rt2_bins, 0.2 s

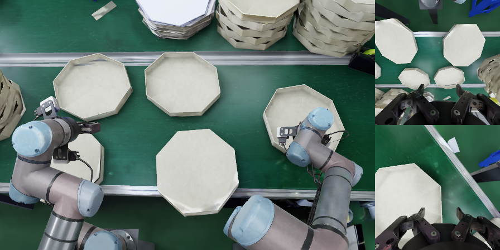R 407 -408 108, 3 1 -100, -78 62 -1, 87. L 371 359 419, 48 -1 -88, 2 100 0, 88. Camera 2 -7 1334, 38 3 -93, 2 -100 -2

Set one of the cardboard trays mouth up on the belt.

0 128 128 129 128 128 128 1 128 128 128 128 128 128 0
